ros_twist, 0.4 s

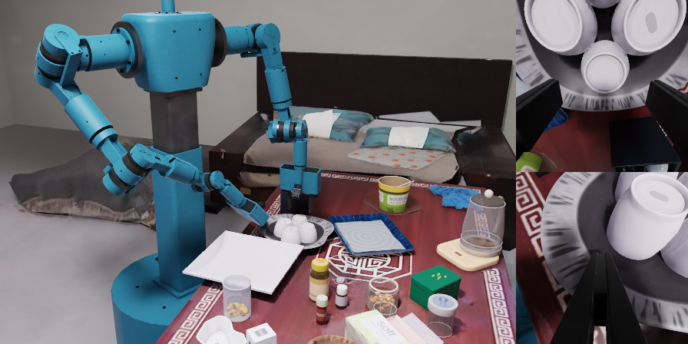R 274 175 52, 5 66 -75, 100 -8 0, 0. L 342 294 110, -5 10 -99, -92 -40 0, 72. Base. Camera 1494 -1005 875, -68 64 -34, 69 73 0

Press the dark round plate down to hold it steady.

right_twist: {linear: {x: 0.000, y: 0.001, z: -0.012}, angular: {x: 0.02, y: 0.01, z: 0.00}}
right_gripper: {position: 0.000}
left_twist: {linear: {x: 0.000, y: 0.000, z: 0.000}, angular: {x: 0.00, y: 0.00, z: 0.00}}
left_gripper: {position: 0.072}
cmd_vel: {linear: {x: 0.000, y: 0.000}, angular: {z: -0.003}}
